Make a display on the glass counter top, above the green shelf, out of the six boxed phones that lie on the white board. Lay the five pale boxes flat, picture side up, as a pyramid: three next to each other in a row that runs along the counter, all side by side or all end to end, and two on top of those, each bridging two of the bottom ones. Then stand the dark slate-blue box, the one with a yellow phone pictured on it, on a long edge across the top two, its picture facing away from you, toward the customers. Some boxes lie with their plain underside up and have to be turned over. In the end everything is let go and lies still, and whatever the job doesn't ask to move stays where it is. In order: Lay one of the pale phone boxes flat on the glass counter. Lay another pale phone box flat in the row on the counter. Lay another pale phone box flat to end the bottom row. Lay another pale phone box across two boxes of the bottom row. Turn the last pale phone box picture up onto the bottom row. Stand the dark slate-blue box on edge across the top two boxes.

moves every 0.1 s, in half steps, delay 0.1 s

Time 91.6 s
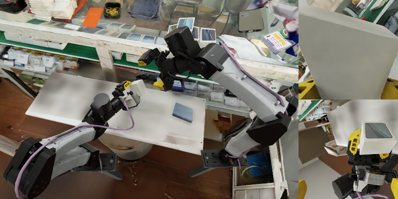C561 R496627349429566525556574463094 L482662357564511576550569448062

R501518490494496494500 L498374492549504475490
R501518488494496494500 L496380492545502477490
R501518488494496494500 L496384492545502477490
R501518488494496494500 L494386494543502478490
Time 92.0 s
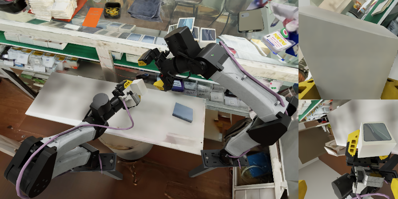C561 R496627349429566525556574463094 L483660357566508575550570449062

R501518488494496494500 L494386494543502478490
R501518488494496494500 L494388494541502480490
R499518490494496496500 L494390494541500480490
R500514494494496496500 L494390496541500480490
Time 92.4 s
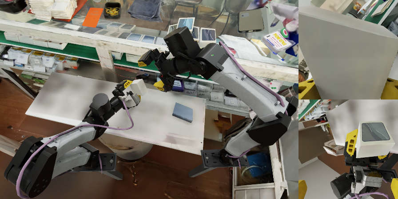C561 R497627348429567523557573463094 L483660357566507575550570449062

R500512496 L492390496541500478490
R500506498 L492390496539500478490
L494390496539500478490
L494390496539500478490
